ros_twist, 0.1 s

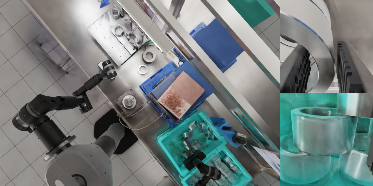R 473 -421 121, -2 1 -100, 100 -2 -2, 65. L 384 409 68, -21 0 -98, 3 -100 -1, 19. Camera 447 102 1491, 3 3 -100, 77 -64 0

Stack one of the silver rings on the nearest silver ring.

right_twist: {linear: {x: 0.046, y: 0.023, z: -0.003}, angular: {x: -0.15, y: 0.09, z: -0.81}}
right_gripper: {position: 0.054}
left_twist: {linear: {x: -0.004, y: 0.003, z: 0.046}, angular: {x: 0.01, y: 0.01, z: -0.04}}
left_gripper: {position: 0.034}
